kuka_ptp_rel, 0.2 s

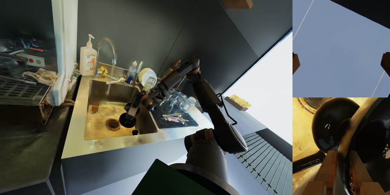R joints 46 48 118 122 54 -61 -120, 499 -488 -42, 22 -35 -91, 47 -78 41, 9. L joints -85 -89 106 -102 19 45 -21, 394 423 -442, 44 1 -90, -3 -100 -3, 72. Base. Head -55 45. Camera 252 -35 457, 34 -78 -52, -70 -58 41

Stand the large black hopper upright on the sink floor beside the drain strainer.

R: PTP_REL {A1 -1.30, A2 3.82, A3 1.03, A4 -1.33, A5 -0.25, A6 0.40, A7 -1.36}
R: GRIP(0.0)
SET_base({forward 0.0, left 0.0, turn_left -0.25})
